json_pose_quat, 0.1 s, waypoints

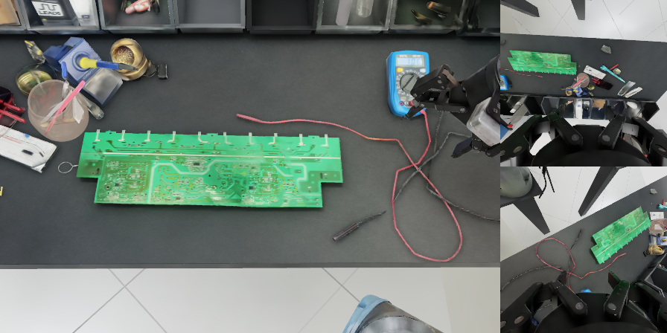R 388 -284 196, 11 31 -94, 52 79 32, 88. L 366 370 434, 49 -1 -87, -2 100 -2, 88. Camera 0 -6 847, 45 0 -89, 0 -100 0
{"right": {"position": [0.388, -0.284, 0.196], "rotation": [0.011, 0.277, 0.946, 0.166], "gripper": 0.088}, "left": {"position": [0.366, 0.370, 0.434], "rotation": [0.255, -0.010, 0.967, -0.006], "gripper": 0.088}}

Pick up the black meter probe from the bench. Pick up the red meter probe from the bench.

{"right": {"position": [0.337, -0.213, 0.083], "rotation": [-0.142, 0.420, 0.883, 0.152]}}
